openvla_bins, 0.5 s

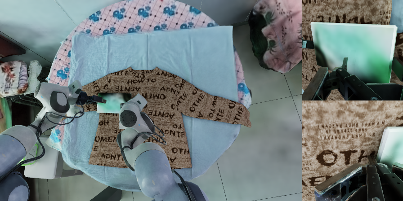R -107 19 1099, -5 -16 99, -100 0 -5, 0. L -290 10 1108, 64 17 75, -77 8 64, 74. Camera 1087, -11 -19 -98

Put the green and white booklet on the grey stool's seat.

128 128 128 128 128 128 1 122 127 120 126 177 118 214
